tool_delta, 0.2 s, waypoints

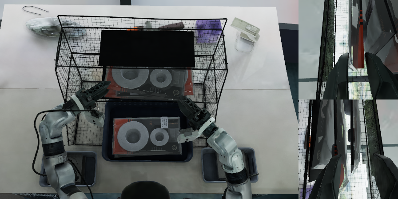R 101 859 361, -67 -3 75, 4 -100 -1, 40. L -120 851 409, 79 3 61, -5 100 1, 20. Camera 1147, 1 92 39, 100 -1 0

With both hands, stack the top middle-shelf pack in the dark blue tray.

R500500509499500501501 L503501503500501500480
